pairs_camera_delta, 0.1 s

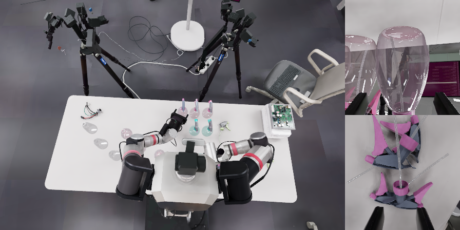R 240 331 1230, 10 45 89, 25 85 -46, 39. L 68 -14 1366, 39 -64 66, -90 -41 13, 84. Camera 1386, 0 -32 -95

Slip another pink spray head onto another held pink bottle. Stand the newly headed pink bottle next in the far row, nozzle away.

R: position x=+0 y=+0 z=+0 grip=-1 | L: position x=-6 y=+7 z=-12 rotation rx=-0.1 ry=+0.0 rz=-0.1 grip=+1
